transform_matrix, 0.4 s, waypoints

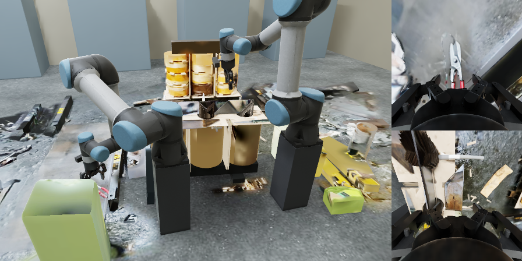R 429 -103 135, 8 -13 -99, 99 -13 10, 85. L 335 681 -329, 0 0 -100, 59 -81 0, 85. Camera -962 444 653, 85 -22 -48, -25 -97 0
right matrix: 0.144 0.986 0.083 0.429 0.982 -0.132 -0.135 -0.103 -0.122 0.101 -0.987 0.135; gripper: 0.085
left matrix: 0.808 0.589 0.000 0.335 0.589 -0.808 -0.002 0.681 -0.001 0.001 -1.000 -0.329; gripper: 0.085

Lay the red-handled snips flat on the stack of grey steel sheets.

right matrix: 0.143 0.986 0.080 0.429 0.982 -0.132 -0.135 -0.103 -0.123 0.098 -0.988 0.134
left matrix: 0.803 0.596 0.000 0.331 0.596 -0.803 -0.002 0.679 -0.001 0.001 -1.000 -0.337; gripper: 0.058
